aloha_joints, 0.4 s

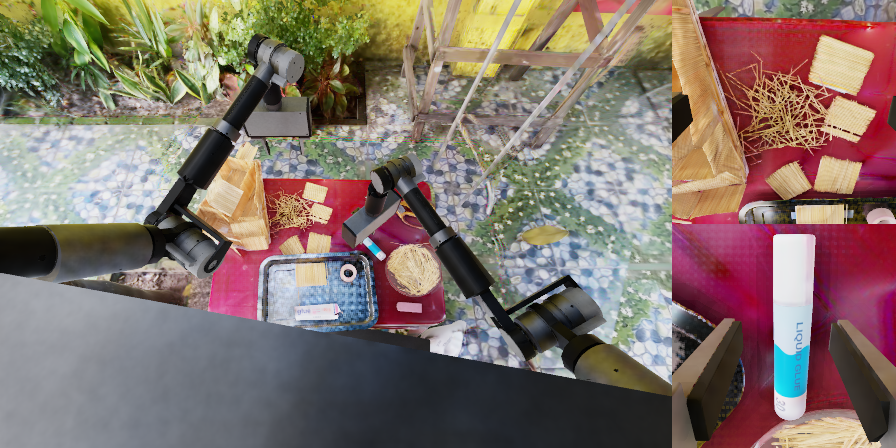R joints 130 -103 -128 -51 15 90 -13, 487 -10 55, 1 1 -100, 78 -63 0, 36. L joints -118 -103 113 -78 0 108 -36, 634 237 193, 1 0 -100, 18 -98 0, 82. Torso joints 479. Base. Head 10 66. Camera 145 14 880, 40 7 -91, 17 -99 0
[-2.058, -1.795, 1.972, -1.355, 0.001, 1.882, -0.636, 1.00, 2.265, -1.806, -2.240, -0.896, 0.262, 1.572, -0.227, 0.44, 0.479, 0.000, 0.000, 0.000, 0.175, 1.151]

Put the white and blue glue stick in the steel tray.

[-2.058, -1.795, 1.972, -1.355, 0.001, 1.882, -0.636, 1.00, 2.266, -1.804, -2.245, -0.880, 0.262, 1.552, -0.227, 0.43, 0.479, 0.000, 0.000, 0.001, 0.175, 1.151]
